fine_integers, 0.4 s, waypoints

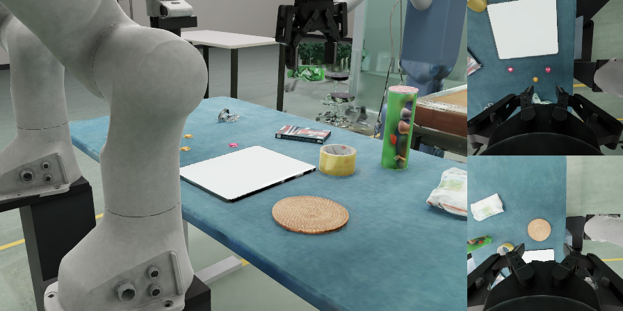R 333 -256 319, 1 -1 -100, -100 2 -1, 85. L 321 231 219, 2 0 -100, -100 3 -2, 50. Camera -265 -823 449, 56 75 -35, 80 -60 0
33269,-25556,31940,-22004,22379,-265,8500,32075,23088,21904,-21785,22382,-189,5022

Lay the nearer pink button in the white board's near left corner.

33269,-25556,31940,-22004,22379,-265,8500,30753,20990,5372,-21927,22394,-146,5000
